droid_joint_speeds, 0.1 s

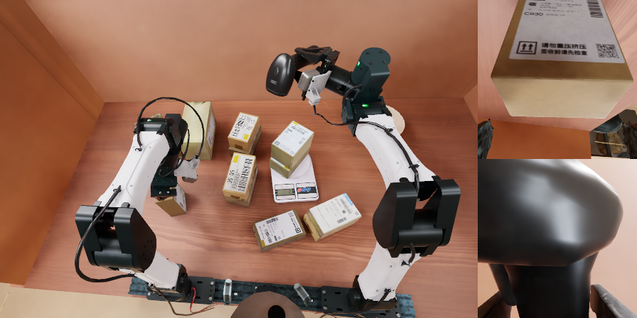R joints 6 112 97 22 -52 -68, 532 -66 392, 54 84 7, 20 -21 96, 55. L joints -1 97 85 -87 -26 71, 269 323 179, -14 44 -89, -96 -29 1, 91. Camera -3 3 822, 49 12 -86, 7 -99 -9

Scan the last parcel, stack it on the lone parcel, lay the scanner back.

[0.00, 0.00, 0.00, 0.00, 0.00, 0.00, 0.83, 0.01, 0.00, -0.02, 0.04, 0.00, 0.02, 0.00]
